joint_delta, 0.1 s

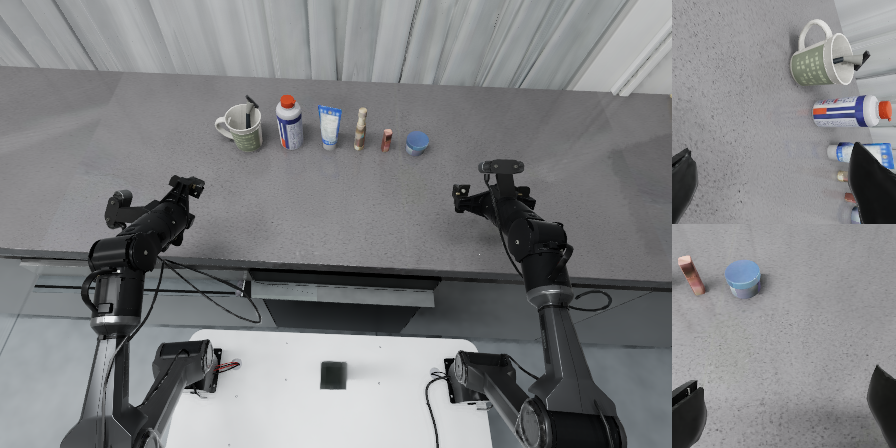R joints -5 60 -54 8 34 -4, 325 -288 177, 80 4 -60, 4 -100 -1, 90. L joints 5 48 -52 -12 46 -56, 259 292 193, 79 -3 -61, 54 -43 73, 81. Camera -109 8 795, 48 0 -88, 3 -100 2

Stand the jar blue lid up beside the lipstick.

R494479519471526528501 L506542507551451485501
